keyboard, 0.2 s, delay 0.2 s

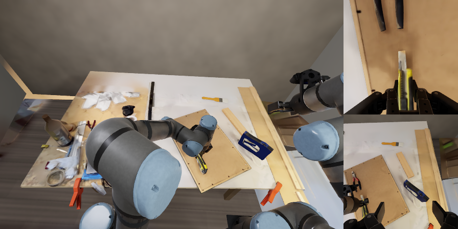R 446 470 437, 3 88 48, 100 -1 -5, 88. L 179 860 446, 1 100 0, 95 -1 30, 29. Camera 899, 2 75 66, 100 -3 0

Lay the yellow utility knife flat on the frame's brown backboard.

L> z17
